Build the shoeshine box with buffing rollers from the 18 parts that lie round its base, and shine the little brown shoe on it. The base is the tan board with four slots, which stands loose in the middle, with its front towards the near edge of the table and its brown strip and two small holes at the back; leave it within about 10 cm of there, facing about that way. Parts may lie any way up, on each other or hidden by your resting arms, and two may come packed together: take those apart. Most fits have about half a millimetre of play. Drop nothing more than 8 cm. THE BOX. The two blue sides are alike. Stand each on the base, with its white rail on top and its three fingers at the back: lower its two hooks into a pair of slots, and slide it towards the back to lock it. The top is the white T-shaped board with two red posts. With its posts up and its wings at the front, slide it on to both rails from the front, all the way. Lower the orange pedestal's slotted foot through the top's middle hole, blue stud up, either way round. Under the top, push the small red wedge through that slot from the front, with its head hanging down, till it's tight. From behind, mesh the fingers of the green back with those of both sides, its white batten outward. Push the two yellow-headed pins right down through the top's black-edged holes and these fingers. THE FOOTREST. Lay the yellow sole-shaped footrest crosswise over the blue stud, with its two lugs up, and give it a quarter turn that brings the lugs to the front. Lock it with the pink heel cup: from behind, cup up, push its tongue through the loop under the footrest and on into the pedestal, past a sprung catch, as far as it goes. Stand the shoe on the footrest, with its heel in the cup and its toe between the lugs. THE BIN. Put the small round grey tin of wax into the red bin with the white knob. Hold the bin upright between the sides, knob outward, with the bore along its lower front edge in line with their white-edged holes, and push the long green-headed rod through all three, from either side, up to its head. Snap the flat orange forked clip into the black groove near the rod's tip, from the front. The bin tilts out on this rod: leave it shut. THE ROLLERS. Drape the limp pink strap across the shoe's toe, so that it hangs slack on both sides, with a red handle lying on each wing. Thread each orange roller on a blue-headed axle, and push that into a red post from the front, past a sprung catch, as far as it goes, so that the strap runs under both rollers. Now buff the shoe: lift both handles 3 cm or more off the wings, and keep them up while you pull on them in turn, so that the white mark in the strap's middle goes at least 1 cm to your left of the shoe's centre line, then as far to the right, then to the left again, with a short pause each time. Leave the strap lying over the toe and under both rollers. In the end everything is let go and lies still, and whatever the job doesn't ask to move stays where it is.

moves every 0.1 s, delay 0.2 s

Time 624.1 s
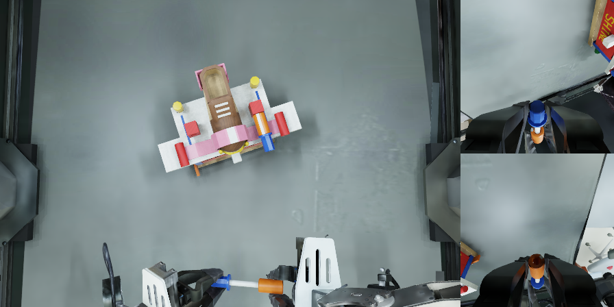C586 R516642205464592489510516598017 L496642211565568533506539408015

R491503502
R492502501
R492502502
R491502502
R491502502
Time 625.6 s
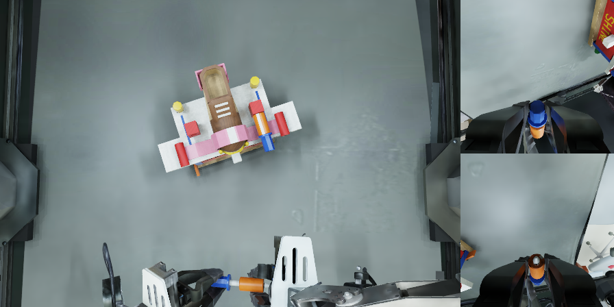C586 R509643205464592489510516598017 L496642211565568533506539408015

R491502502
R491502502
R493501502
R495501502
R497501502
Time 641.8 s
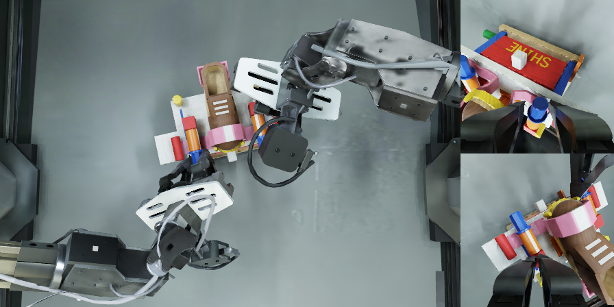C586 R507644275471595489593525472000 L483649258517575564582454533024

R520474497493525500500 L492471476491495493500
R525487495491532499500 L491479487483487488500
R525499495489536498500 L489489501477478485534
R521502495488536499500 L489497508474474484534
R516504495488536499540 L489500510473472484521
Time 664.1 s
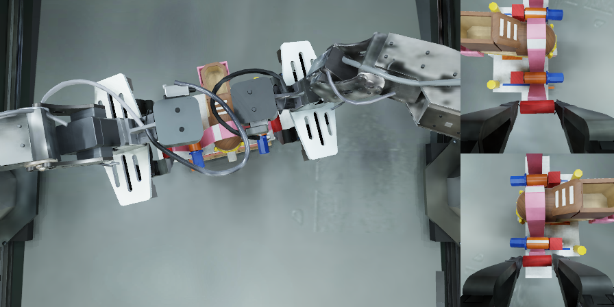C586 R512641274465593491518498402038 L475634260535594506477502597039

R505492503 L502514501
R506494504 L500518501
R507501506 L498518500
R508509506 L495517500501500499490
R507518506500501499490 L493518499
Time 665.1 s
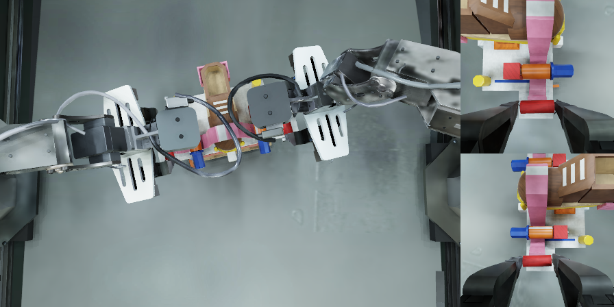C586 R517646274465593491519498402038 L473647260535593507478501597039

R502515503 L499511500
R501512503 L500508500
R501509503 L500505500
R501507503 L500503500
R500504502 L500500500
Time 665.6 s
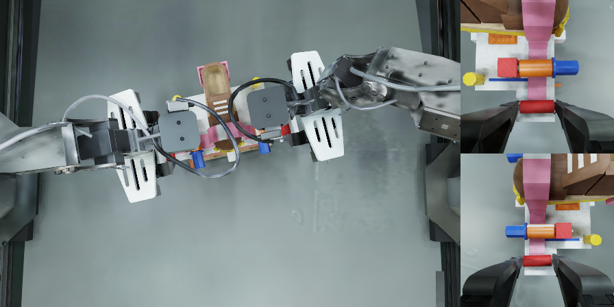C586 R517650274464593492519498402038 L473651260535593507478501597039

R499501502500500500490 L501497500500500499490
R499501502500500500517 L501497500500500499515
R499501502500500500517 L501498500500500499515
R499501503500500499512 L501497500500500499512
R499501503
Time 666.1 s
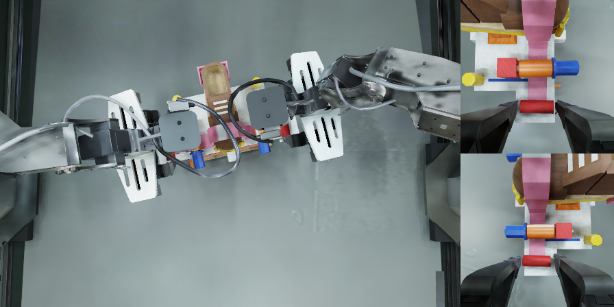C586 R517651274464593491519498402047 L473652260535593507477501597047

R499501503
R499500503 L500498500
R499501503
R498501503
R498500503 L501498500
R498500503
R498500503
R498501503
R498501504 L501498500
R498501503
R499501503
R498500503
R499501502
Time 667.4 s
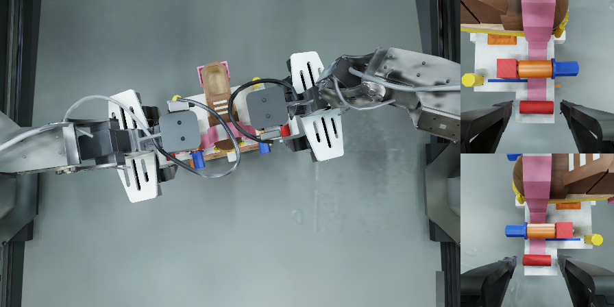C586 R517651274465593491519498402053 L473652260536593507477501597053

hold
hold
R500501502
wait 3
R503488505500501501500 L496489499
R508476508 L493478499
R519464503500499500500 L487467495
R529459496501497497500 L482461492499501501500
R544471480501491492500 L466469487499503507500
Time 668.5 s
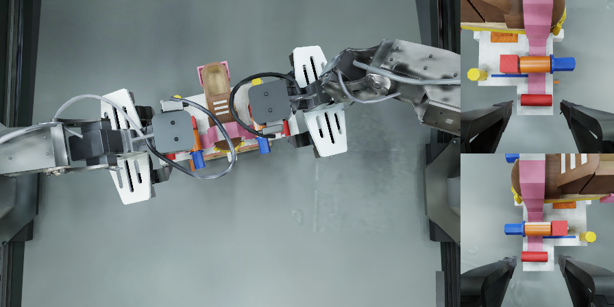C586 R519647275465593491519497402053 L471647259535593507477501597053

R555483468502487487500 L451482484498504513500
R561491462502484484500 L444488482497505517500
R563493460503482483500 L440491480497506519500
R564494461504481482500 L440491481497507519500
R564494463505479482500 L439492480497507519500
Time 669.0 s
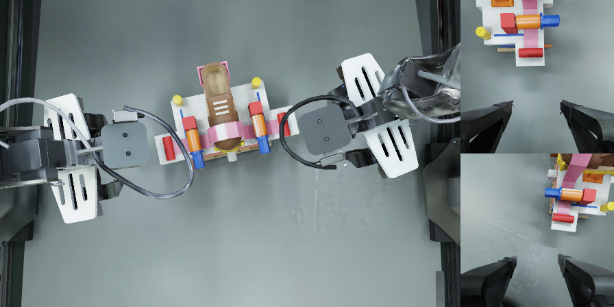C586 R541636264484598489536496407053 L450636252519598503482501598053

R562495465506477483500 L443493482497508519500
R559495467506476484500 L446493483498508519500
R548497474506478487500 L457495487498507516500
R538498481505481489500 L467497490499507514500
R522502490503489493500 L482500495499504509500
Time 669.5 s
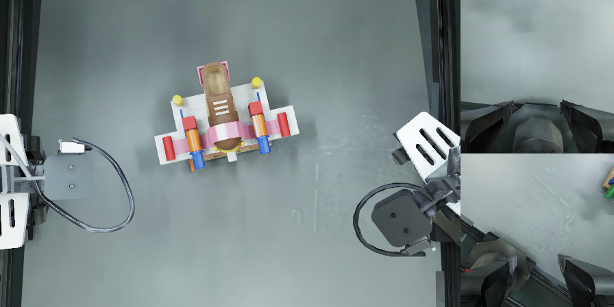C586 R563632249506600496560493421053 L429631245497600499491501600053

R512503496501495495500 L491501498499502505500
R505503500501499498500 L498502500
R503502500500500499500 L500501501500500501500
R502502500 L500502501
R502504500 L500502501
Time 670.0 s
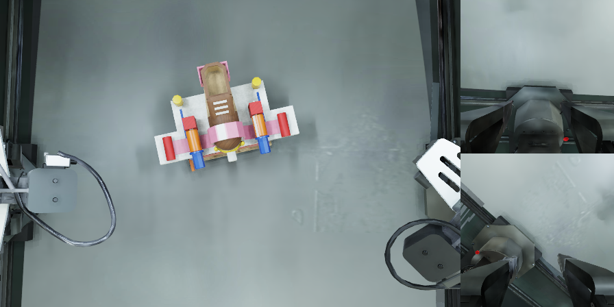C586 R570631245511599501569493428053 L423630243490599498495501600053

R502503500 L500503501
R503504500 L500503501
R502504500 L500503501
R502503500 L500503501
R503504500 L499503501
R502504500 L500503501
R502504500 L500502501
R502504500 L499503501
R502504499 L499503501
R502504499 L499503501
R502504500 L499503501
R502504500 L500502501
R502504500
R502504500
R502503500
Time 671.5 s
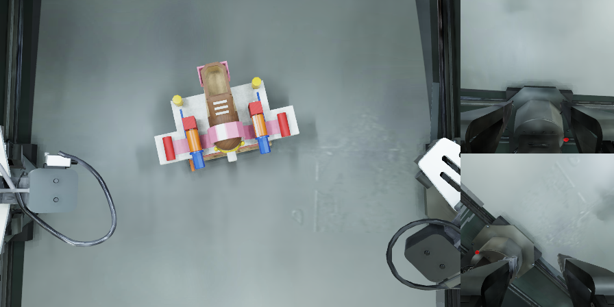C586 R570631245510599501569493428053 L423630243490599498495501600053

R502503500
R502503499
R502503500
R502503499
R502502500
R501503500
R501503500
R502503500
R502502499 L510494508497491495460
R502502500 L520489516494483490460
R502502499 L535489529490471489460
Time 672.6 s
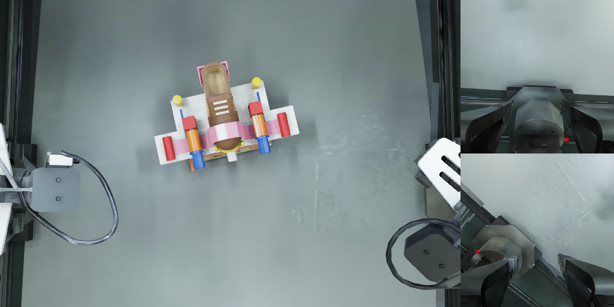C586 R570631245511599501569493428053 L423630244489599498494502600047

R502502500 L544490536487464490479
R502502500 L550494542485462492500
R502503500 L552496544484463492500
R502502499 L554497545484466491500
R502503499 L554497544484468490500
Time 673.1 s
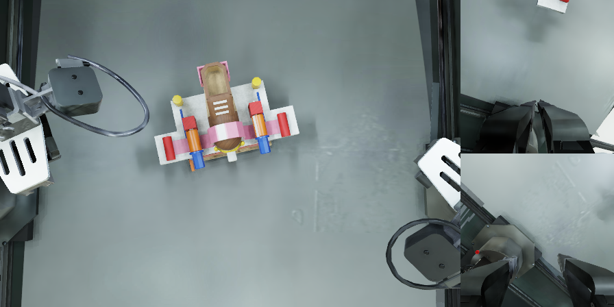C586 R570631245511599501569493428053 L438628257505598479451520585000

R502502500 L554496545485471489500
R502503500 L554495545485473488500
R502502499 L554494545486475487500
R502502500 L554493546486476487500
R501502499 L554493546487478487500
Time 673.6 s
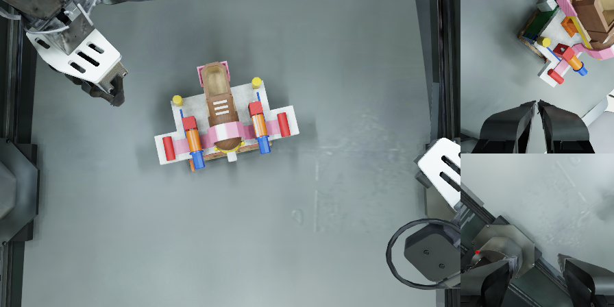C586 R570631245511599501569493428053 L461630277529589464424544547000

R502503499 L553493545487479487500
R502502500 L550499543487481488500
R502502500 L548504542487482490500
R502502500 L536512525489488494500
R502502500 L526516509492494497500
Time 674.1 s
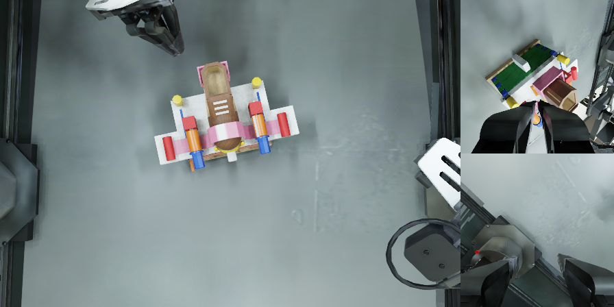C586 R570631245511599501569493428053 L483633296553574460422561509000

R502502499 L517508492496498498500
R501502499 L512499482
R501502500 L509492482
L506489487
L504489494501500498500
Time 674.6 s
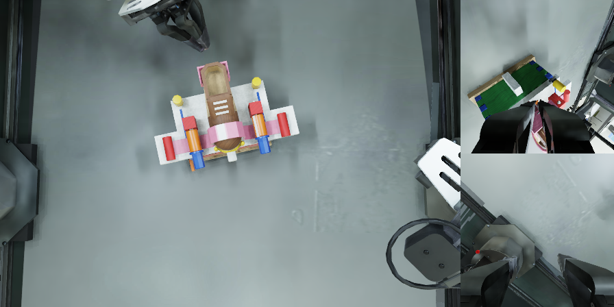C586 R570632245511599500569492428053 L490642299558570457422562496000

L502492498
L502492498
L502491498
L502490497
L501490497
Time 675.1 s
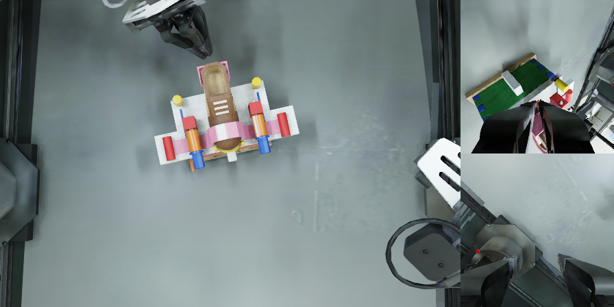C586 R570632245512599500569492428053 L491643298557570457421562496000

L502489497
L502489497
L503489497
L502489498
L502490498
L502490498
L502490498
L502490498
L501491498
L501493498
L501497498
L501498498
L501498499
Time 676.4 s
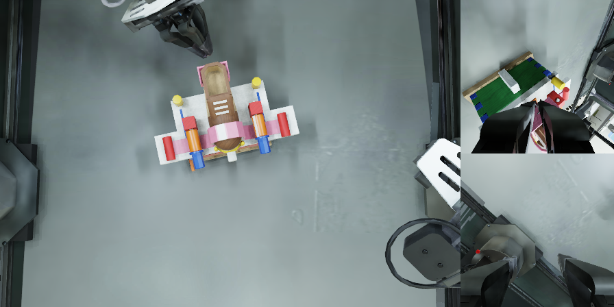C586 R570632245512599500569492428053 L491641297558569457422563496000

L501498499
L500498499
L501498499
hold
hold
L500498499
hold
L500498499
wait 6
L501506496499501502500
L502511493498502504500
L503506491498501502500
L504501491
L503501492
L503501492
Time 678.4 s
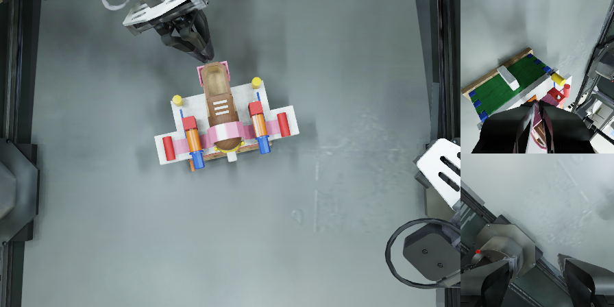C586 R570632245512599500569492428053 L492641295557570456422562497000

L502500491500500500500
L503499489499502500500
L504500486499503501500
L505500484498504501500
L505500485499503501500
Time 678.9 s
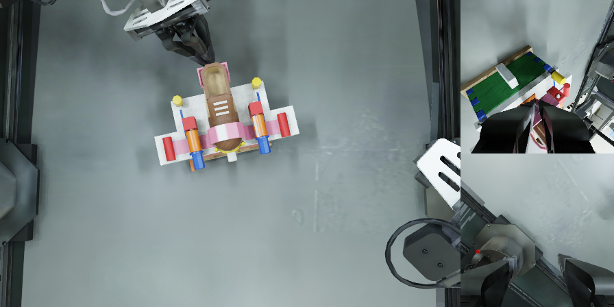C586 R570632245512599500569492428053 L492641294557570456422562496000

L505501485499503501500
L506500486499503501500
L505501486498503501500
L505500486499503500500
L505501486498503500500
L504500496499500500500
L502498505501498500500
L500500510
L498503514499499501500
L493494519
L487486524500499500500
L480480525
L475477522
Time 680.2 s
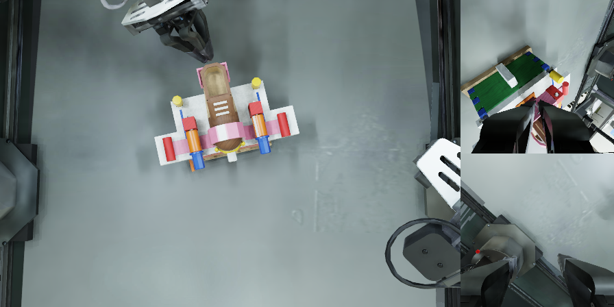C586 R570632245512599500569492428053 L491639296557569456422562498000

L472473515
L471473510500498501500
L475476506
L480481504
L488490503
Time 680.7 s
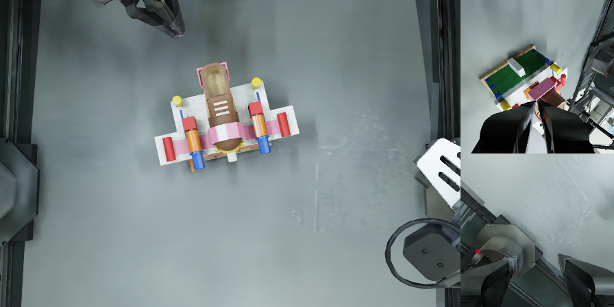C586 R570632245512599500569492428053 L479628301557570456422562497000

L493497504
L498501504
L499502503
L499502503
L499502503
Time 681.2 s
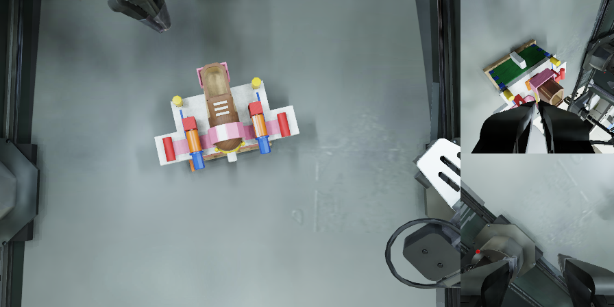C586 R570632245512599500569492428053 L477625301557570456422562497000

L499501504
L499501504
L499502504
L499501504
L499502503
L499502503
L500501504
L499501504
L499502503
L499501503
L499502503
L499502504
L499502503
L500501504
L499502503
L499502503
L499502503
L499503504
L499502503
L500502504
L499501504
L500501504
L500501504
L499502503499499500540
L499502504499499500540
L499502503499499500540
L499502504500499500523
L499502504500499500510
L499502504
L499502504
